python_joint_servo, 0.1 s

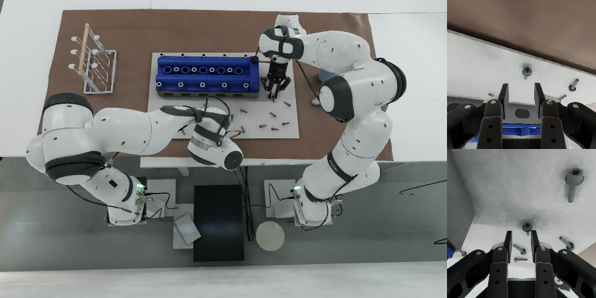R joints 7 16 7 -116 10 103 6, 411 -245 34, -55 6 -83, 7 -99 -12, 27. L joints -40 -1 -40 -142 47 119 43, 230 54 51, 58 32 -75, -46 89 3, 33. Camera -181 -22 1149, 29 0 -96, 0 -100 0
right.servo_j([0.128, 0.287, 0.116, -2.032, 0.169, 1.794, 0.098])
right.gripper.move(0.027)
left.servo_j([-0.705, -0.014, -0.705, -2.474, 0.820, 2.081, 0.759])
left.gripper.move(0.033)

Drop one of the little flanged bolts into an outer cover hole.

right.servo_j([0.135, 0.289, 0.117, -2.035, 0.129, 1.805, 0.068])
left.servo_j([-0.694, -0.081, -0.689, -2.554, 0.845, 2.179, 0.793])
left.gripper.move(0.034)
